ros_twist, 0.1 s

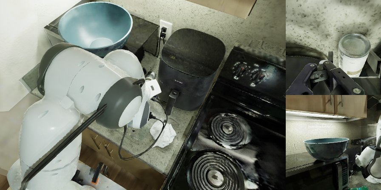R 563 11 42, 53 14 -84, -11 99 9, 63. Camera 62 -237 900, 48 25 -84, 46 -89 0

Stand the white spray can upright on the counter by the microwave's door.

twist: {linear: {x: -0.007, y: 0.023, z: -0.006}, angular: {x: -0.06, y: -0.02, z: 0.00}}
gripper: {position: 0.063}
